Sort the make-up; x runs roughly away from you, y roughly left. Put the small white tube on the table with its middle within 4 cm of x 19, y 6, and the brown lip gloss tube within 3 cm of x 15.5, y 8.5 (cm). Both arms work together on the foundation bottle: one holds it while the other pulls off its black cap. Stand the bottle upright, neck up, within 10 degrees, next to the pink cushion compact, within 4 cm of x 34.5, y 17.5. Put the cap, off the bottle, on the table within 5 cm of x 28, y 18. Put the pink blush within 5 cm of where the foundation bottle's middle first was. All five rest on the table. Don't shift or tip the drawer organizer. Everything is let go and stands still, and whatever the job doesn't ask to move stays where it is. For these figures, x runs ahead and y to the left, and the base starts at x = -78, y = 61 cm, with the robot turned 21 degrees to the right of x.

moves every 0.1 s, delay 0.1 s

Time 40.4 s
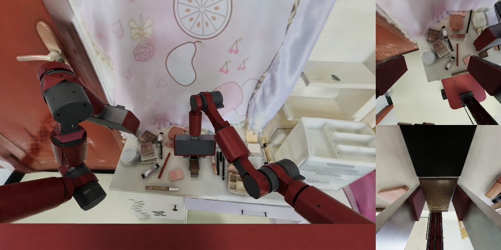C550 R509672339500594466600500501033e551615299 L449618345510594532595501469092e420623308 E500550

R500476512517500500490
R500478511519500500490
R500477512520500501490
R500477512519500501490
R500478512519500500490
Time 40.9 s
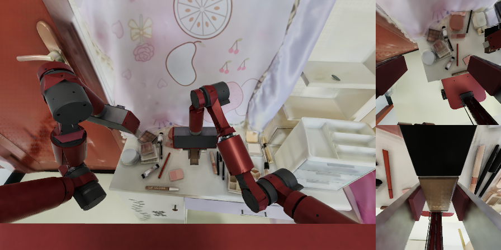C550 R508659345499600498600501501033e551621293 L449618345510594532595501469092e420623308 E500550

R500479512518500500490
R500479511517500500490
R500488506510500500490
R500497501
hold
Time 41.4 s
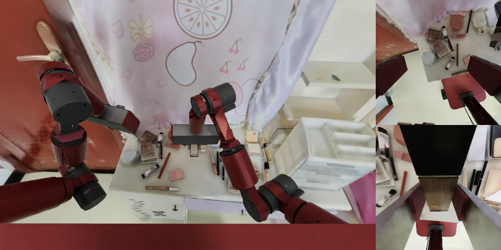C550 R508650350499597523600500502033e552626289 L449618345510594532595501469092e420623308 E500550

hold
R501501503501501500490e501501499
R504506511506504499490e503504497
R507511521511506497490e507509495
R510513530516508496490e509512493
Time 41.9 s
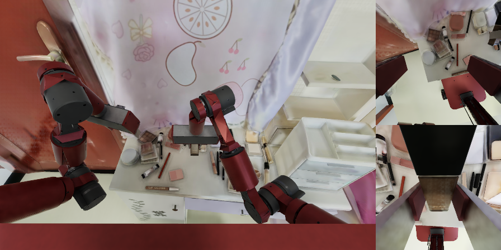C550 R509652353501596529600499498033e554627288 L449618345510594532595501469092e420623308 E500550

R512513536520508495490e512515490
R512512537524507495490e514517487
R509509536526505496490e516519485
R504505532526501496490e517519484
R498500527526498497490e518518484
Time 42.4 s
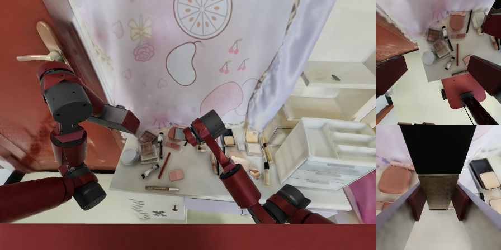C550 R514657372513575565599496484033e560636282 L449618345510594532595501469092e420623308 E500550

R491498519525495498490e518517483
R486497511523492499490e517516483
R482497504519491499490e515513484
R481498499515491499490e512510487
R484499497511493500490e509507490
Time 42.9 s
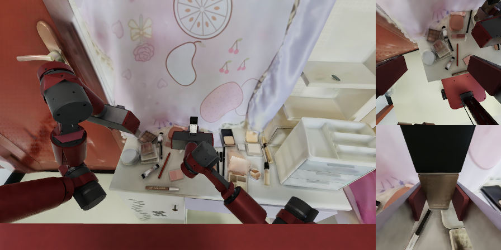C550 R507656380505542591600499495033e569644274 L449618345510594532595501469092e420623308 E500550

R490499497506495500490e506504494
R496499498502498500490e503501498
hold
hold
hold
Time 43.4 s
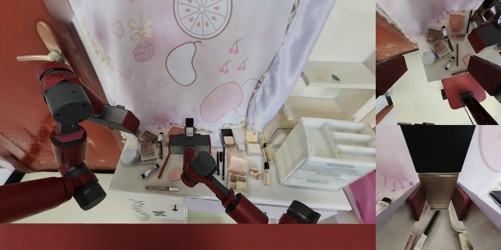C550 R504656379500535594600500500033e571646271 L449618345510594532595501469092e421622308 E500550

hold
L502500501e501499500
L508500506499499499500e504497501
L517500511498497499500e509495502
L525501516498495499500e515492503
L532502520498494499500e518490503
L537503523497493499500e521488503
L541504525497493499500e524486503
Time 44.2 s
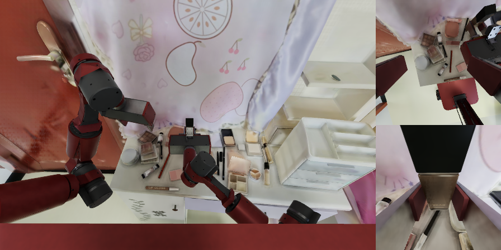C550 R504656379500535594600500500033e571646271 L459619352510595530597498475092e426620309 E500550

L543506525498493499500e525485502
L543508525498492500500e526484501
L542510524498492500500e526482501
L541511521498493500500e525482500
L539512518499494501500e525482499
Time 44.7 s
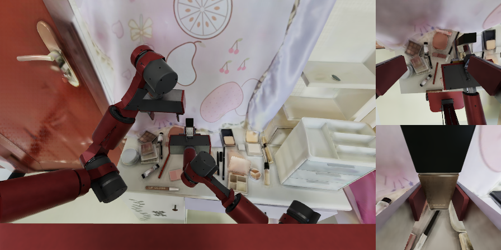C550 R504656379500535594600500500033e571646271 L483625366506596526600497491092e440611310 E500550

L535512516499495502500e523482499
L531512512499496502500e521483498
L526510509500497502500e518486498
L521508507501498501500e514489498
L515507505500498501500e510492498
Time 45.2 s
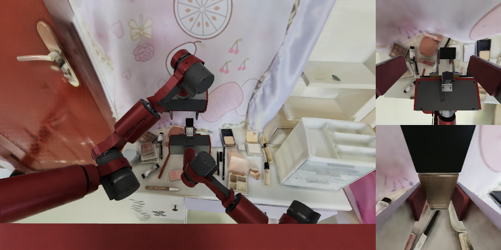C550 R504656379500535594600500500033e571646271 L499631373500597526600500499092e451603310 E500550

L508504502e507494499
L503500501e502498499
hold
hold
hold
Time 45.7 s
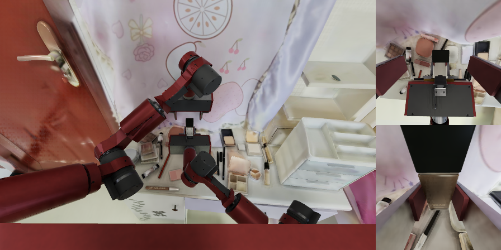C550 R504656379500535594600500500033e571646271 L502633374499597525600501501092e453601309 E500550

hold
L502505501500500500460
L503510502500500500460
L504511502500500500477
L503513502500500500490
L502510502
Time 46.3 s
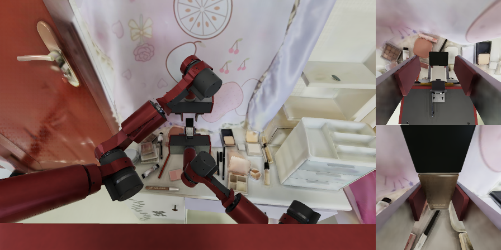C550 R504656379500535594600500500033e571646271 L503637375500597525600500501049e453601309 E500550

L501510503
L500512504
L500514503
L500511502
L500508502
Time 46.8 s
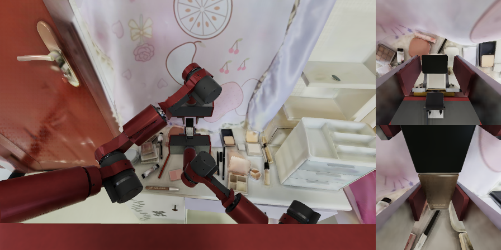C550 R504656379500535594600500500033e571646271 L504643377500597525600500501048e453603308 E500550

L500507502
L499504501500500500460
L499501501500500500460
L500500500500500500468
L500500500500500500468
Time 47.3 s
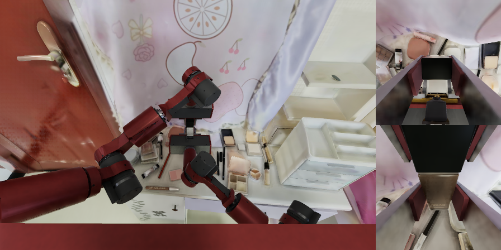C550 R504656379500535594600500500033e571646271 L504645377500597525600500501033e453603308 E500550

L500499500500500500468
L500495500
L500492500
L500487500
L500484500
L500480500
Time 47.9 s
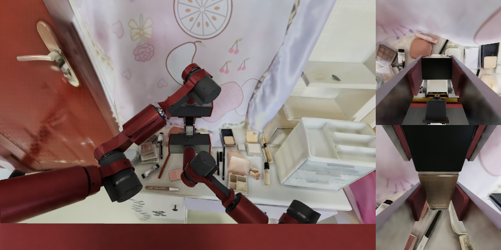C550 R503654379499533594600500501033e571646272 L503642378499597525600501501033e453602309 E500550

L501476500
L501476500
L500477500
L500487500
L501496500
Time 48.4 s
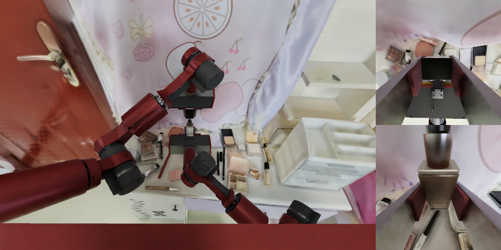C550 R504656379500534594600499500033e571646271 L503632377499597525600501501033e454597311 E500550

hold
hold
R499502504500502500490
R499505507500505500490
R498504508500506500490
R498503508500506500490
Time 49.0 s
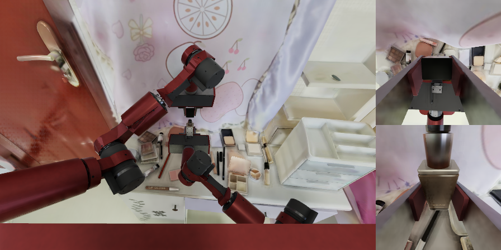C550 R504658380504535594600499497033e569645272 L504630378499597526600500501033e454596311 E500550

R498503508500505500490
R498503507500504500490
R498503506500504500490
R499502504500504500490
R499501504500503500490
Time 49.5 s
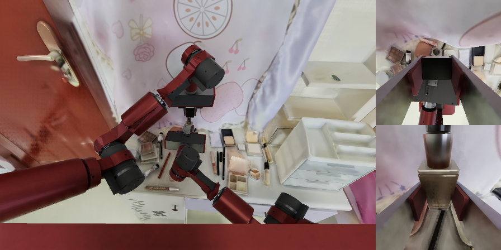C550 R503660384513534593599499487033e561640275 L504630378499597526600500501033e454596311 E500550

R499501504500503499490
R499502504
R499502504501502500490
R499501503500503500490
R499500503
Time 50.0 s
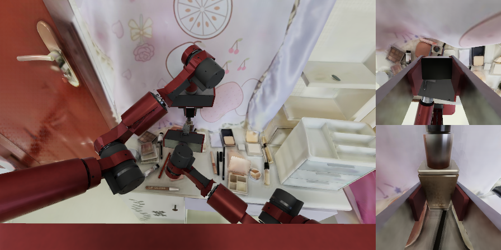C550 R503661386518534592598499482033e557637277 L504630378499597526600500501033e454596311 E500550

R499501503500502500490
R500502502
R499501502500502500490
R500501503
R499501503500502500490
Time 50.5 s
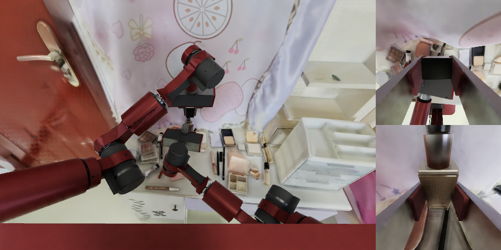C550 R503662388521534592598499478033e554635278 L504630378499597526600500501033e454596311 E500550

R499501502
R499501502
R500502502501501500490
R500503502
hold
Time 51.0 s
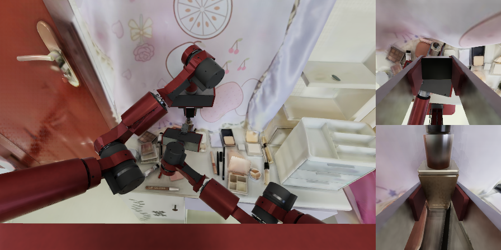C550 R503663389523534591597499476033e552633279 L504630378499597526600500501033e454596311 E500550

hold
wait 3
R499500499
R498500498
R498500498
R498501498
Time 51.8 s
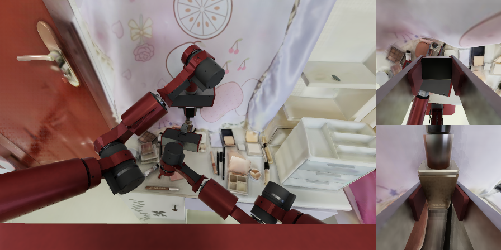C550 R502663389523534591597499476033e551632279 L504630378499597526600500501033e454596311 E500550

R498502499
R499503500
R500502500
R500502500
R500503499
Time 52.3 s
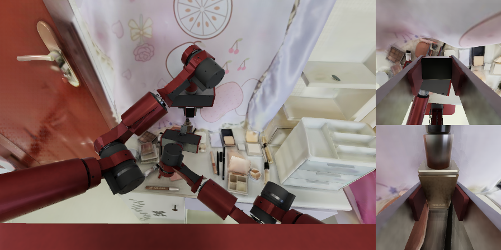C550 R502665388523534591597499475033e551632279 L504630378499597526600500501033e454596311 E500550

R500503499
R500502500
R500503500
R500503500
R500503500
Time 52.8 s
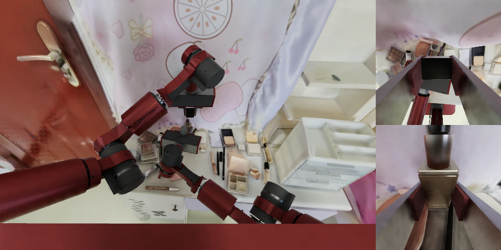C550 R502666388523534591597499475033e551632279 L504630378499597526600500501033e454596311 E500550

hold
R500502499
R500503500
R500503500
R500502500
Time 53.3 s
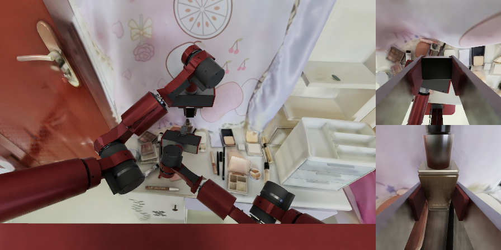C550 R502666389524533592597499475033e550632279 L504630378499597526600500501033e454596311 E500550

R500500500
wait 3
R500500500500500500514
R500500500500500500507
hold
hold
